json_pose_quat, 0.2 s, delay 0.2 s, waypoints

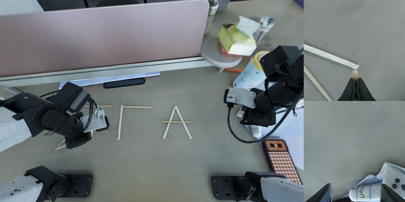R 220 -314 124, -1 0 -100, 93 -36 -1, 49. L 164 242 57, 1 1 -100, -90 -43 -1, 4. Camera 60 -3 554, 44 1 -90, 1 -100 -1
{"right": {"position": [0.220, -0.314, 0.124], "rotation": [0.001, -0.825, -0.565, 0.005], "gripper": 0.049}, "left": {"position": [0.164, 0.242, 0.057], "rotation": [0.005, -0.847, 0.532, -0.001], "gripper": 0.004}}

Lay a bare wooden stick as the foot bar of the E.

{"right": {"rotation": [0.000, -0.824, -0.566, 0.003], "gripper": 0.050}, "left": {"position": [0.162, 0.199, 0.053], "rotation": [0.004, -0.835, 0.551, 0.005], "gripper": 0.000}}
